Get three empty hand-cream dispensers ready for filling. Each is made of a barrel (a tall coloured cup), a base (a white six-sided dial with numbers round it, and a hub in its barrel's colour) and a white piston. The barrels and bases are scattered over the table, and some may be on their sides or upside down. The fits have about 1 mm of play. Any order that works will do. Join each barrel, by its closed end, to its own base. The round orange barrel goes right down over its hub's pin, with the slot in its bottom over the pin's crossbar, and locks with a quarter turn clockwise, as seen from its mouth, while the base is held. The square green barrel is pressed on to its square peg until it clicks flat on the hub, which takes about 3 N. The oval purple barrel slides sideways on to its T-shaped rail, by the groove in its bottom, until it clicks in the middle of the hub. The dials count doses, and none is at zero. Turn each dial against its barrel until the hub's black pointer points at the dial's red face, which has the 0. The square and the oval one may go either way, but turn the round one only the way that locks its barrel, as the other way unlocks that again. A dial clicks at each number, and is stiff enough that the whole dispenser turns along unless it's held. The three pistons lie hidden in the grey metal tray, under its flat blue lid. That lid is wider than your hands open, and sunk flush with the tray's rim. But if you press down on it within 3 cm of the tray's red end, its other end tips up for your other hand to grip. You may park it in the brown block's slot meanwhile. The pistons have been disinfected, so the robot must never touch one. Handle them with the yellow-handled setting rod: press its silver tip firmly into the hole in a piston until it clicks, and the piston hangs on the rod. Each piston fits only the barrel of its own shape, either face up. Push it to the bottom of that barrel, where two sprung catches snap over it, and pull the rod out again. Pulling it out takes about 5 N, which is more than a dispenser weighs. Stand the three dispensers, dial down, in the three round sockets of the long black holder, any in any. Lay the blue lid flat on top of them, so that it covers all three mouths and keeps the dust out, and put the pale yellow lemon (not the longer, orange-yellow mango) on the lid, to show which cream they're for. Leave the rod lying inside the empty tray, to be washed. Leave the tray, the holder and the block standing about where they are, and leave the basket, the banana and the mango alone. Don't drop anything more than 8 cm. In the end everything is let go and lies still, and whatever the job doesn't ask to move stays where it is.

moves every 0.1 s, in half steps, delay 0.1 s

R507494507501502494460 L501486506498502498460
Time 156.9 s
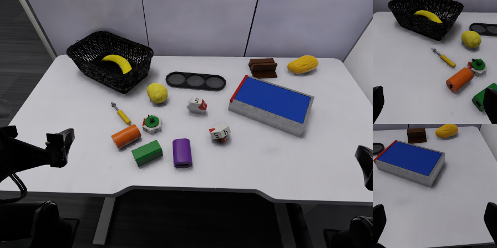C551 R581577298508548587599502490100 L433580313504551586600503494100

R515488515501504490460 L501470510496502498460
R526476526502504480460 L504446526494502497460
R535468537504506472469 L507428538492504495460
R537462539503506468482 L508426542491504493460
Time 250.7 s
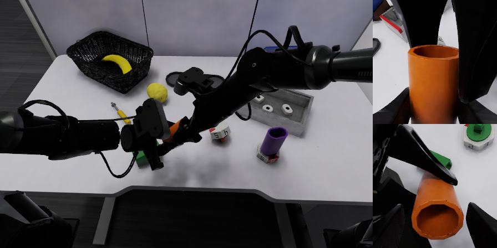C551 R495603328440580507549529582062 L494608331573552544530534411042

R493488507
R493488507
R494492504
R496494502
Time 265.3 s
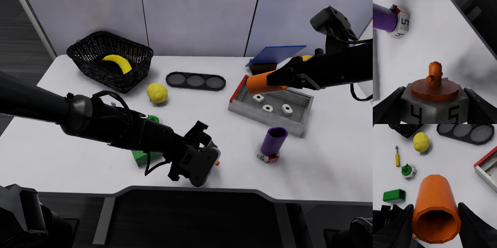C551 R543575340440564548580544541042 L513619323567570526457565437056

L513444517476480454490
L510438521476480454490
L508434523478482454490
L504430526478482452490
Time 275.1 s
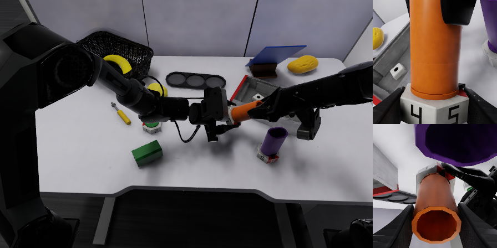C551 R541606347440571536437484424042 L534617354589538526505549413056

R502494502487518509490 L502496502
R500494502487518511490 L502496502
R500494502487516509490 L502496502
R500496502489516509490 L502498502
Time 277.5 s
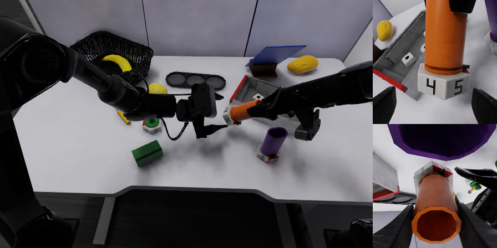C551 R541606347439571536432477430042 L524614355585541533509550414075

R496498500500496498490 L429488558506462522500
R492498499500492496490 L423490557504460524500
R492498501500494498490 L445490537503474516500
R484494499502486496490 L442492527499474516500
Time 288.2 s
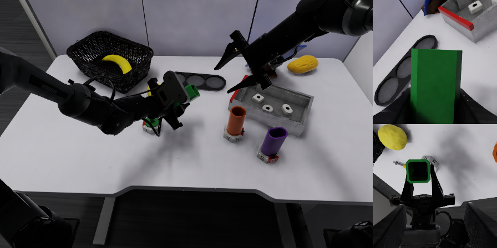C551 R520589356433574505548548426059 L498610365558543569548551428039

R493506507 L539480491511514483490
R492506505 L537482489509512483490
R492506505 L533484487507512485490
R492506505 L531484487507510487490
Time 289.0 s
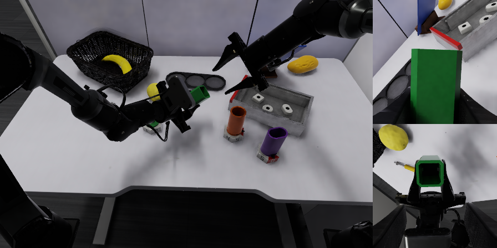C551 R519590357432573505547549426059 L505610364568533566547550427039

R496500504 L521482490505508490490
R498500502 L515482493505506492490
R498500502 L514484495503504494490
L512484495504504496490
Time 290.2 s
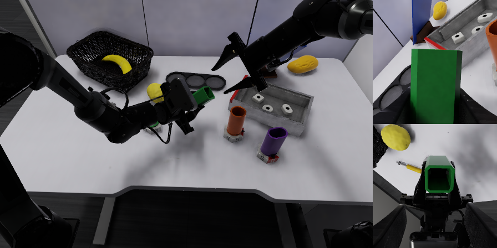C551 R519590357431572506546550426059 L508609362572529563546549426039

L500498502
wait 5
R496506502
R492514503498498500500
R485528507
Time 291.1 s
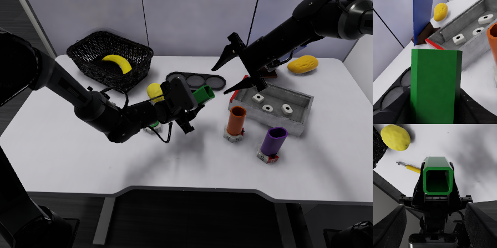C551 R519591357431572506546550426059 L508608362572529564546549426039

R477540510498500502500
R473540512
R473538510
R478532506
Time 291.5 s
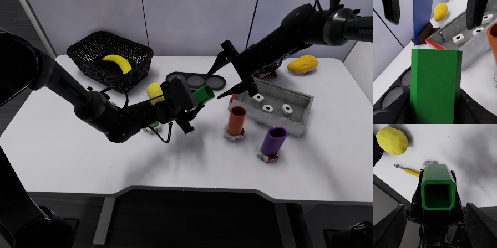C551 R515597359430572505546550426059 L508608362572529564546549426039

R482526502
R484520499
R486518499
R486516497
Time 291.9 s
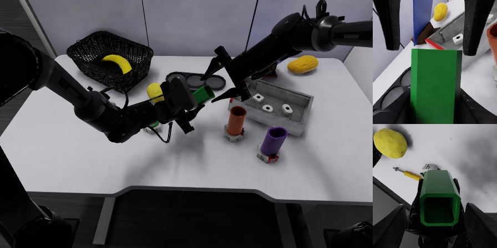C551 R512601360430572505545550426059 L508608362572529564546549426039

R490514497
R490514497
R490514497
R492512497
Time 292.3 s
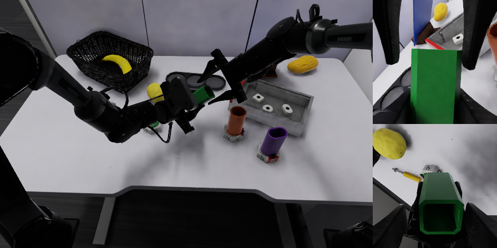C551 R510603360430572506545550426059 L508608362572529564546549426039

R496508496
R500504498
R500504498
R500502496
R502502498
hold
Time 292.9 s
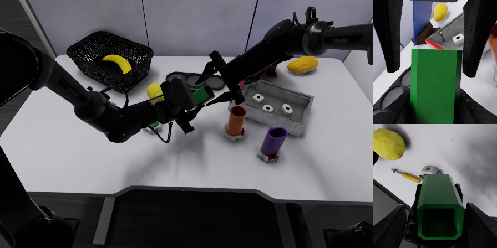C551 R509604360430572505545550426059 L508608362572529564546549426039

hold
hold
R500500498500500502460
R500500500500500502460
R500500500500500502460
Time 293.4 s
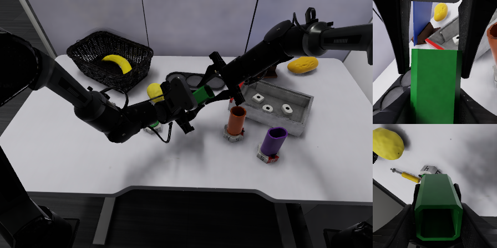C551 R509604360430571505545550426042 L508608362572529564546549426039

R500498502500500500462
R500498502500500500462
R500498502500502500462
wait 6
L502500500500500500519
L502500500500500500519
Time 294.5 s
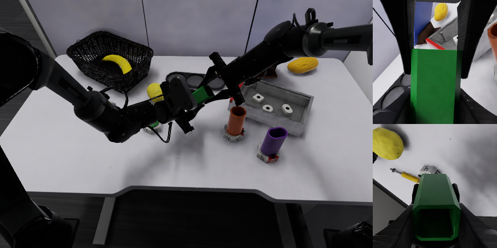C551 R509604360430571505545550426039 L508608362572529564546549426041

L502500500500500500516
hold
hold
hold
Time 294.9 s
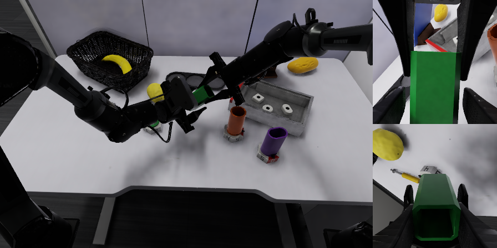C551 R509604360430571505545549425039 L508608362572529563546550426057

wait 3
L492498495
L483496491
L470492480500496500500
L459488469498496498500
L455486470496490494500
L456484476493484491500
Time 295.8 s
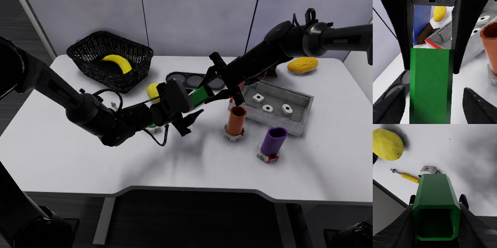C551 R509604360430571505545549425039 L504606358571529564547549426057

L463486489487476485500
L470488501484470479500
L472494506480466478500
L471498509480464478500
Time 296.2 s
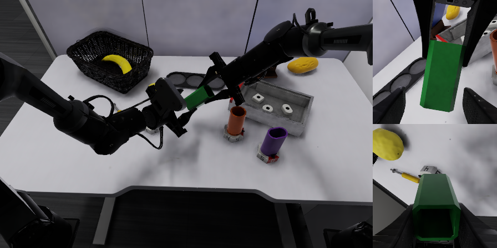C551 R509604360430571505545549425039 L500604358563528572562539431057

L466502507480462478500
L464506503480460478500
L458510500480460478500
L454512498480460480500
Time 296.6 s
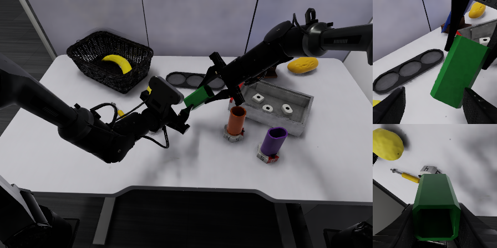C551 R509604360430571505545549425039 L496605359550529581579523443057

R502496498498504498490 L449516494480460480500
R506492496496508496490 L447518490480460480500
R515488489487518489490 L445526487479460484500
R523486484481526484490 L442534485479458486500
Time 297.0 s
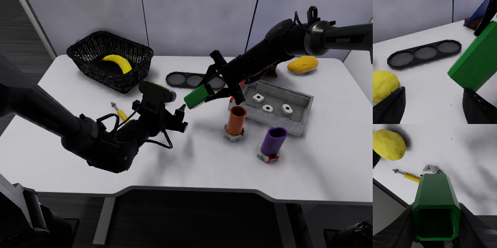C551 R510603360431572507543549424039 L490607358537533587590511458057

R528484480478534482490 L438546479479458490500
R532482479478540482490 L433556474477458492500
R535480483480544482490 L433560472480460498500
R535480485481544484490 L437556471482466502500
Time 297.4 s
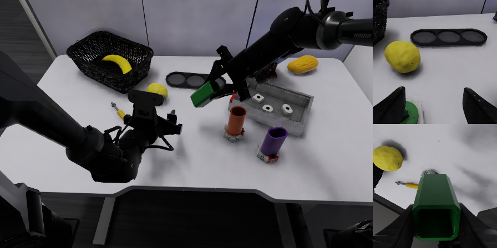C551 R514598357439579511532537413039 L481613355519541589598500479057

R525488490487532489490 L454540480488476503500
R525488492489532491490 L465528485492484505500
R525486492491534491490 L473522488494488504500
R524488494491530491490 L477518490496492504500
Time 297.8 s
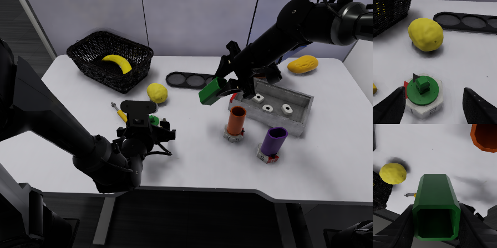C551 R518594355448583518514529405039 L475619351506547588600499493057

R522488496493528493490 L481512494496494504500
R520492496496524494490 L488508497
R518492496496522496490 L490506497
R516494497496520496490 L492506497
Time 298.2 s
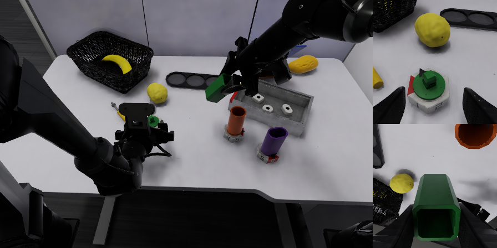C551 R521591355453585522502526404039 L474620351503548588600499496057

R514496497496516496490 L494506497
R514496499498516496490 L496506498
R514496499498518496490 L496504498
R510498499498514498490 L496504498
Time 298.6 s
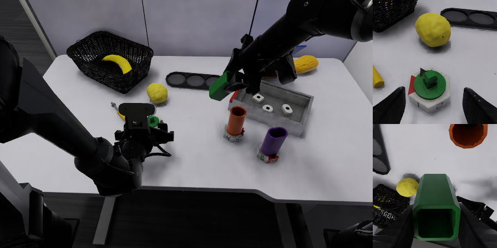C551 R523589354456586525494525403039 L473620351503548588600500496057

R508502499498508498490 L496504498
R504506500 L496502498
R504506500
R504506500
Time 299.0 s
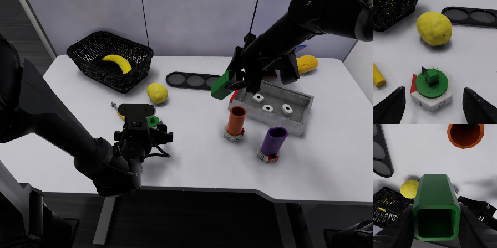C551 R524589354456586526491525403039 L473620351503548588600501496057

R504506500
R504506500
R502504502
hold
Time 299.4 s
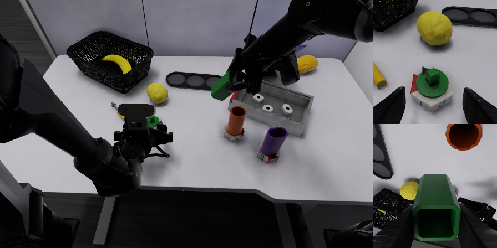C551 R524589354457587526490524403039 L473620351503548588600501496057

hold
hold
L501508506502500498521
L499514512502500498521
